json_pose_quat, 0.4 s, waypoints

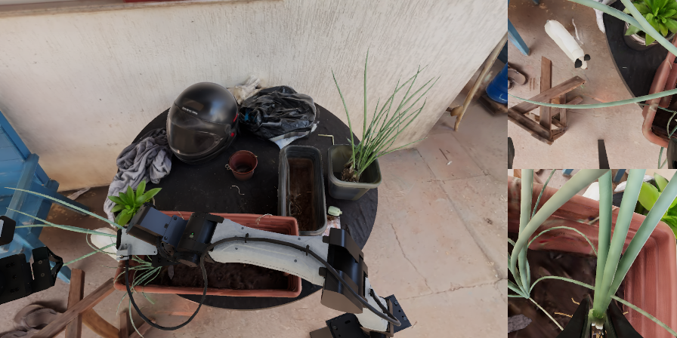R 318 158 181, 43 48 -76, 90 -22 37, 11. L 274 356 310, 47 1 -88, 1 -100 -1, 98. Camera 37 -3 800, 55 -17 -82, -30 -95 0
{"right": {"position": [0.318, 0.158, 0.181], "rotation": [0.038, -0.703, -0.623, -0.341], "gripper": 0.011}, "left": {"position": [0.274, 0.356, 0.310], "rotation": [0.004, -0.971, -0.004, -0.241], "gripper": 0.098}}

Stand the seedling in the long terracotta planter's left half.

{"right": {"position": [0.318, 0.156, 0.150], "rotation": [0.032, -0.702, -0.637, -0.317], "gripper": 0.010}}
